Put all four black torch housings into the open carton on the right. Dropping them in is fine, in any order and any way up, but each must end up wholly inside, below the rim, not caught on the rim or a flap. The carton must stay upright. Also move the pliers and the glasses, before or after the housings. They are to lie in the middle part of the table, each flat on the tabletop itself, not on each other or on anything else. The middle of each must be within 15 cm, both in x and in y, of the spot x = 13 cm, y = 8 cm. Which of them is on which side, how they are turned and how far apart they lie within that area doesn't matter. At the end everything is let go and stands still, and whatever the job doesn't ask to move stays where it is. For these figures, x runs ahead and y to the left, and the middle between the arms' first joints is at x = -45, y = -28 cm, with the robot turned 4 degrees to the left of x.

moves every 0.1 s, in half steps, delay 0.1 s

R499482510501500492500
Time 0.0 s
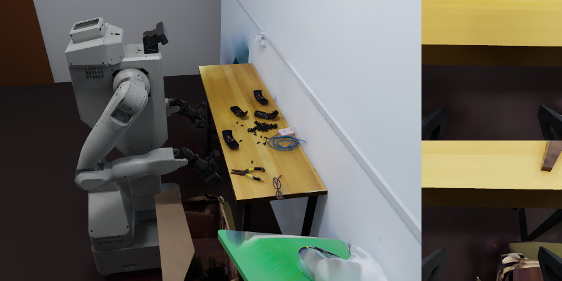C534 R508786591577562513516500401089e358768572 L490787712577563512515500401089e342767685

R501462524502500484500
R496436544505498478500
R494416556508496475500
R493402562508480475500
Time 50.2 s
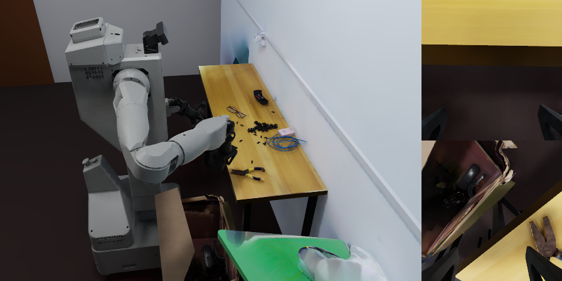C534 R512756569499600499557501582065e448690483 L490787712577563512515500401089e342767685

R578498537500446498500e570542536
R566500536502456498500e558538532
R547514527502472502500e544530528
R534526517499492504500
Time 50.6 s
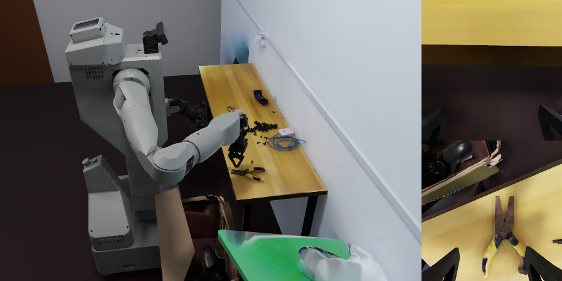C534 R526753575503600500527499596064e459695489 L490787712577563512515500401089e342767685

R524518517
R518512513
R513510508
R509508507
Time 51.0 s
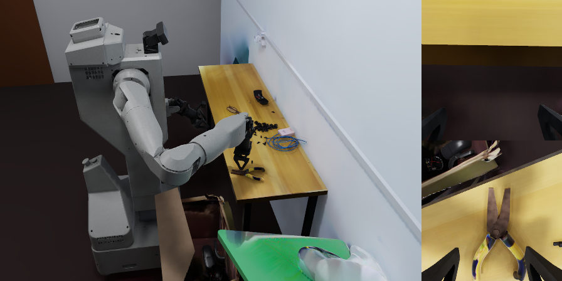C534 R531758577501600499523501597064e464699492 L490787712577563512515500401089e342767685

R503506506
R499504506
R499502504
R501502504
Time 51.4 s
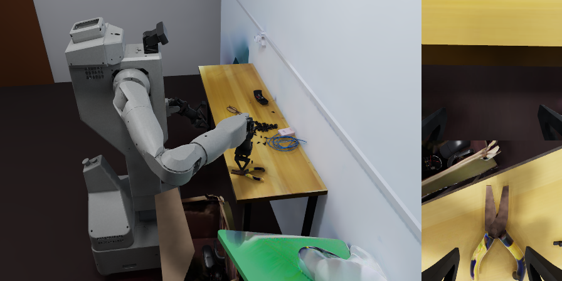C534 R532759577501600499524501597064e465699492 L490787712577563512515500401089e342767685

R501502506
R499502506
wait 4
R502518502500496500488
R502534502500492500488
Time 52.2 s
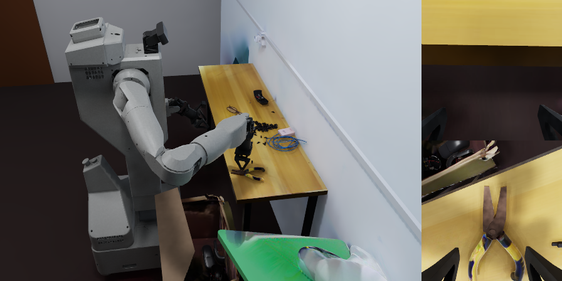C534 R532759578501600499523500597064e465699493 L490787712577563512515500401089e342767685

R498548502500494502494
R496548499
R498534500
R500522500
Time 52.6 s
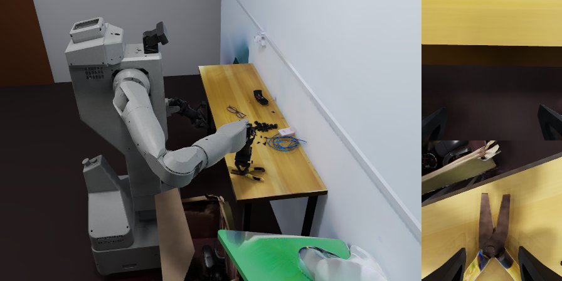C534 R532768578501600499520500598051e465702493 L490787712577563512515500401089e342767685

R502514500
R502510500
R500508498
R500508500
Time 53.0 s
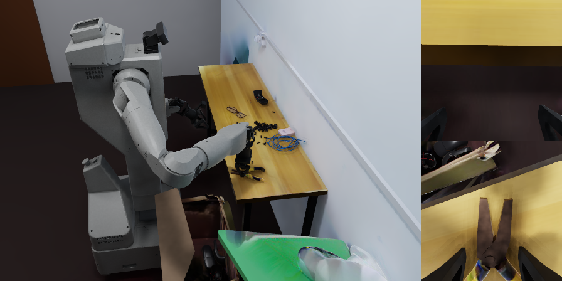C534 R532770578501600499520500598051e465703494 L490787712577563512515500401089e342767685

R500504500500500500460
R500500500500500500460
R500500500500500500463
R500500500500500500470
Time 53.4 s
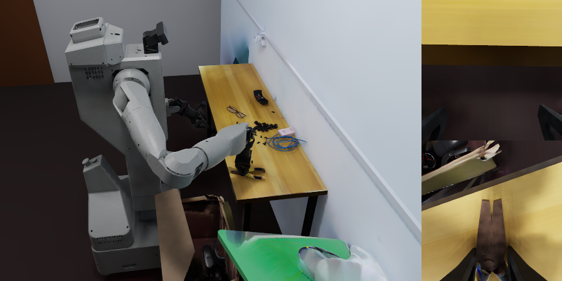C534 R532771578501600499520501598030e465703494 L490787712577563512515500401089e342767685

R500500500500500500471
R500500500500500500471
R496482499
R492464499
R488442500
R494420497
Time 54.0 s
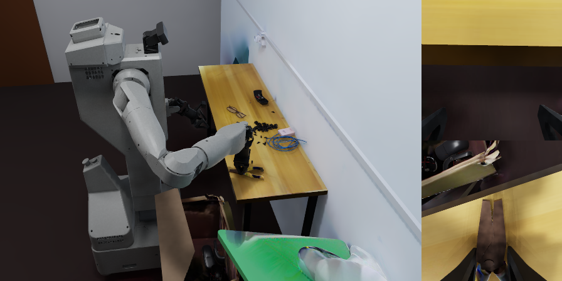C534 R530770579499600499519501598030e465703494 L490787712577563512515500401089e342767685

R499426494
R499444496
R499472496
R500488498
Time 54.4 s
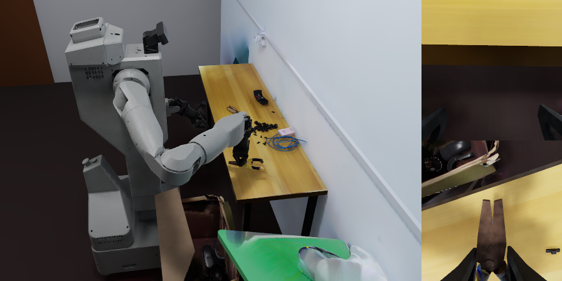C534 R529758579500600500519501598030e464699492 L490787712577563512515500401089e342767685

R503492496
R503492496
R503492496
R503494496
R502496498
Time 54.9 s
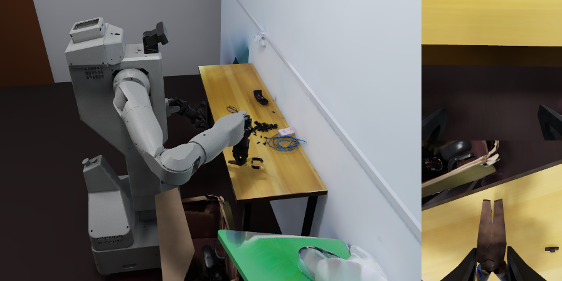C534 R529757579500600500519500598030e464698492 L490787712577563512515500401089e342767685

hold
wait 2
R505500523500502500490
R508500544500504500490
R513500583502504500490
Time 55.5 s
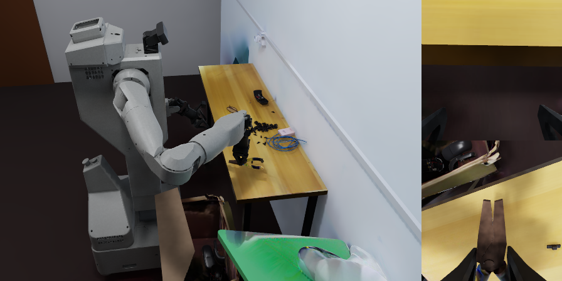C534 R529756579500600498522502598030e466699493 L490787712577563512515500401089e342767685

R515498611502506500490
R517500624502508500490
R517500626502508500490
R517502622500510500490e587510583
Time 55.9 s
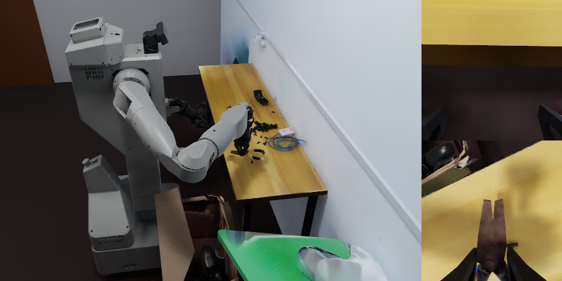C534 R532756598500600499529501596029e479704504 L490787712577563512515500401089e342767685

R519502620500512498490e585500587
R523494622501512496490
R526488629503512496490
R520496628502514498490
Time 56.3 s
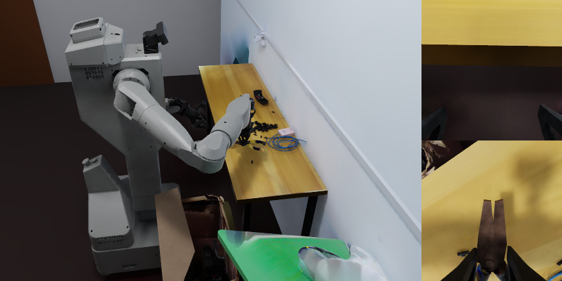C534 R536756619500600499538501592029e494706520 L490787712577563512515500401089e342767685

R517502626500516500490e570486605
R517502626500514500490e568474608
R520494628500516498490
R525486635503516496490
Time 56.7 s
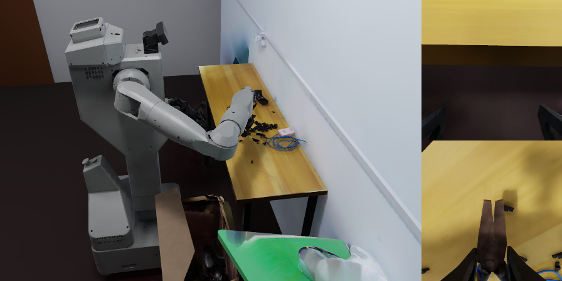C534 R538758638498600498548503588029e505706536 L490787712577563512515500401089e342767685

R520496632502516498490e548478620
R514504631500514500490e544472621
R516496628500514498490
R520488630501514496490
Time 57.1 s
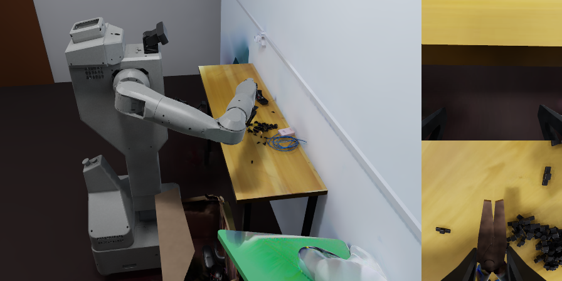C534 R543757663499600499560501580029e514703560 L490787712577563512515500401089e342767685

R516496628500514498490e521480626
R513502625500512500490e513478625
R515498623500510500490
R515496623500510498490
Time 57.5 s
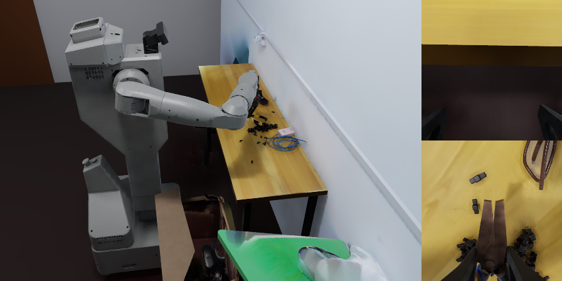C534 R547757685499600499568501574029e517700582 L490787712577563512515500401089e342767685

R511502621500508498490
R508510616500506500490
R508514614500504500490e477496622
R507528606e469502619
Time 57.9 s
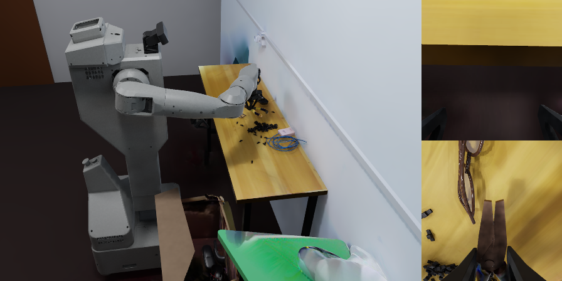C534 R551757706500600499573501568029e515700604 L490787712577563512515500401089e342767685

R506536602
R501542577
R494544554
R493540533
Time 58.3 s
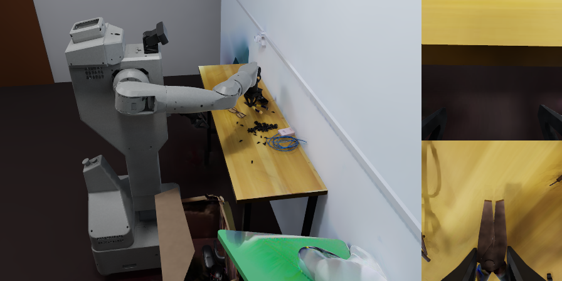C534 R554763722500600500573500568029e510701623 L490787712577563512515500401089e342767685

R499536522
R503530510
R501524508
R497518506
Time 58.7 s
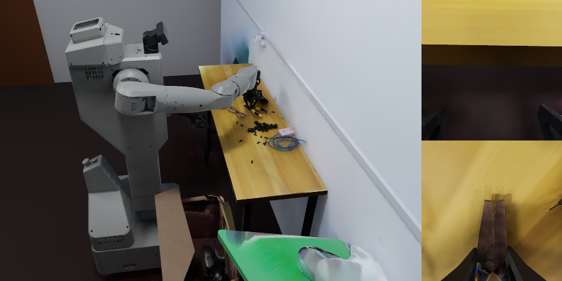C534 R554769724499600499574501568029e506704629 L490787712577563512515500401089e342767685

R495516505
R495510503500498498525
R497506504500498498525
R500506502500498498522
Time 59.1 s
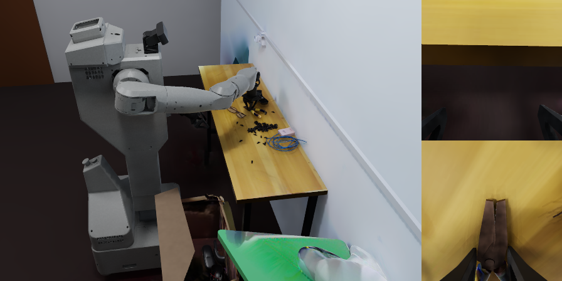C534 R554771725499600499573501568030e506705629 L490787712577563512515500401089e342767685

R498506502e495512503
R498506502e496512501
R494510501
R494510497
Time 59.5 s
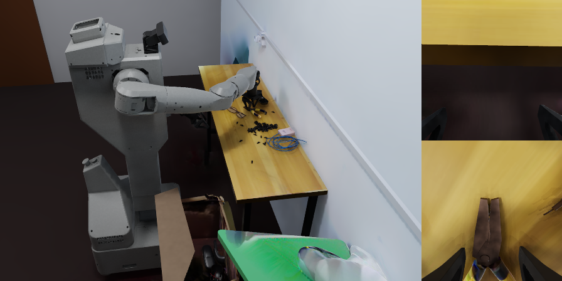C534 R554770726501600500573499568052e505705629 L490787712577563512515500401089e342767685

hold
hold
hold
hold
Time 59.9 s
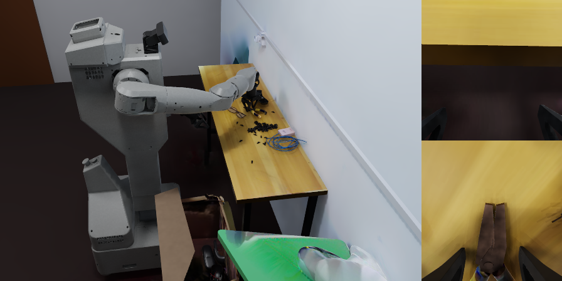C534 R553771726500600500573500569052e505706629 L490787712577563512515500401089e342767685

R502478500
R502454500
R505430505513512494500
R513416506524524487500
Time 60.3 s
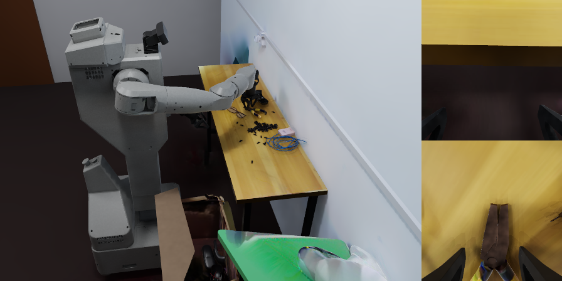C534 R552767727500600501573499568052e506705628 L490787712577563512515500401089e342767685

R533434511533534480500
R548458519536538475500
R541488526532534476506
R528510530525528477506
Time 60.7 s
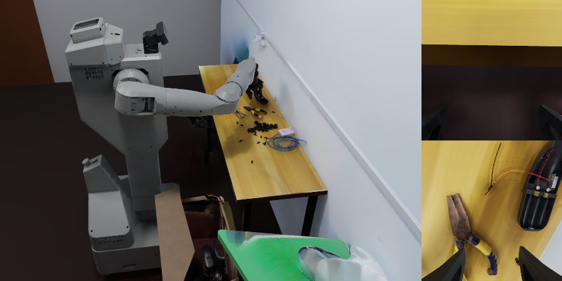C534 R560752731519596522584472546053e510705619 L490787712577563512515500401089e342767685

R520516531518520484506
R514516528512512490500
R508508517505506495500
R501498508
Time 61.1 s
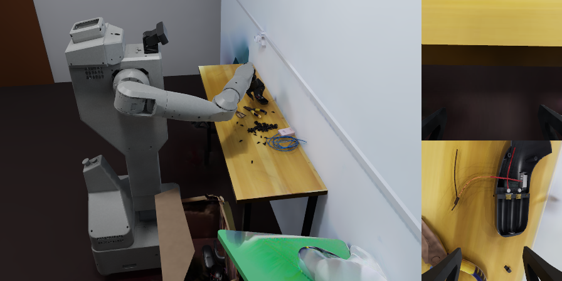C534 R564756736532590530585459532060e508712619 L490787712577563512515500401089e342767685

R500496502
hold
hold
R507514509500500500468
R511532520500498500468
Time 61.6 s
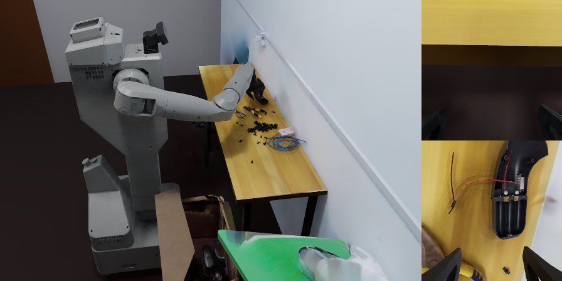C534 R564756737533589530585458531060e507712619 L490787712577563512515500401089e342767685

R513540522500498500481
R505542519
R504534515
R505528511
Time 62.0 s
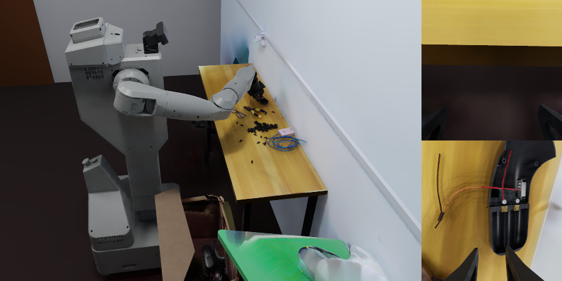C534 R567761740533590530585458531027e505714624 L490787712577563512515500401089e342767685

R507522509
R505522509
R503518508
R501514506
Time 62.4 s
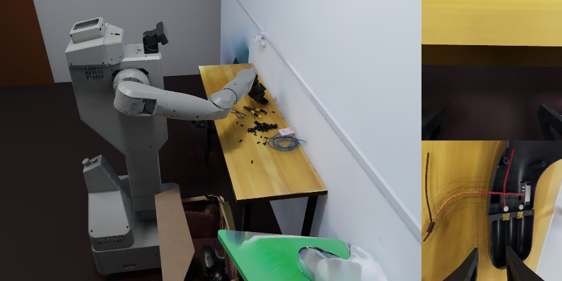C534 R569765741533590530586458531027e503715628 L490787712577563512515500401089e342767685

R499508504500498498473
R500504502500498498473
R500502500500500500486
hold
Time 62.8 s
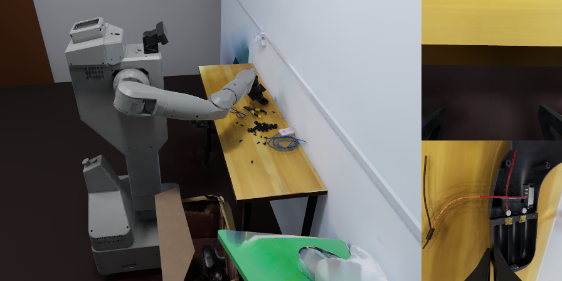C534 R569767742533589530585458531004e502715629 L490787712577563512515500401089e342767685

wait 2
R496484497
R495466495
R493444493
R502426486
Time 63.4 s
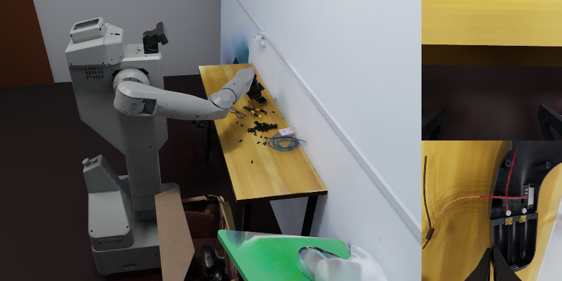C534 R566764743532590530585459532004e503714628 L490787712577563512515500401089e342767685

R506430485
R506446487
R503474492
R503492496
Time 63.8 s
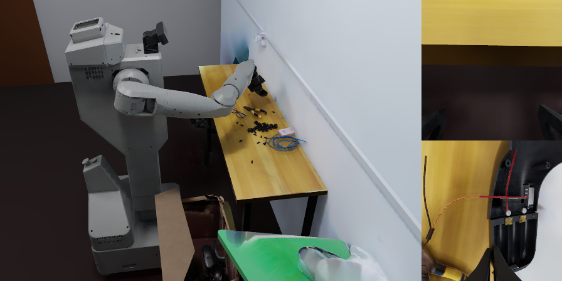C534 R567752741533589531585457532004e506710624 L490787712577563512515500401089e342767685

hold
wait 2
R491498475500498500497
R482498453
R479498422498496502497
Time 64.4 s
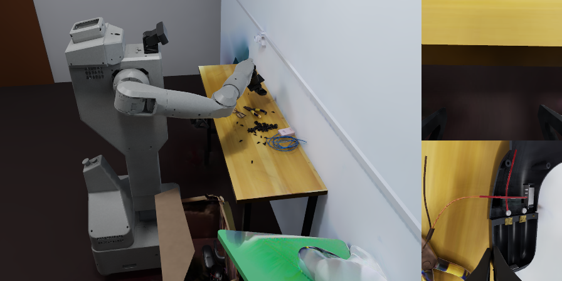C534 R564751739533589532584457533004e508710621 L490787712577563512515500401089e342767685

R479500404495496503497
R475500393495494503497
R471500393497492504497
R461502391497490504497
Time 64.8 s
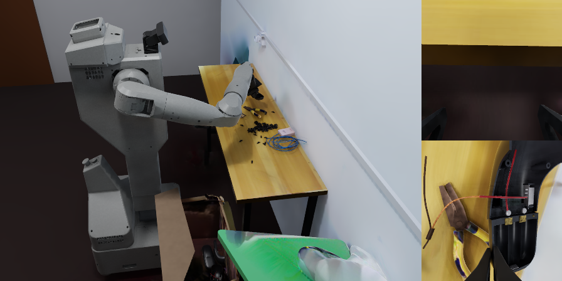C534 R558750723529590531583460538004e512711602 L490787712577563512515500401089e342767685

R457506389495490503497
R454506384495490503497e498516385
R454504384495490503497e492516386
R454506382495490503497
